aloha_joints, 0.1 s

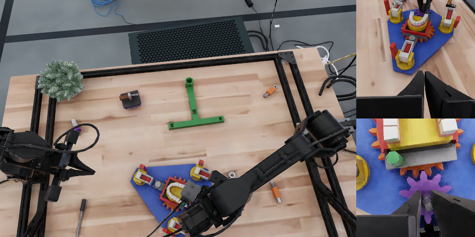R joints 27 122 91 -52 14 62, -149 -51 47, 17 21 -96, 80 -61 1, 11. L joints -11 27 27 -35 2 1, -54 238 165, -20 -77 -60, -97 25 1, 0. Camera -247 8 884, 41 -3 -91, -10 -99 -2
[-0.192, 0.469, 0.471, -0.619, 0.036, 0.022, 0.00, 0.471, 2.131, 1.593, -0.904, 0.250, 1.087, 0.13]

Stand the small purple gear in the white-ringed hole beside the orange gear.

[-0.192, 0.469, 0.471, -0.619, 0.036, 0.022, 0.00, 0.470, 2.137, 1.583, -0.887, 0.249, 1.087, 0.01]
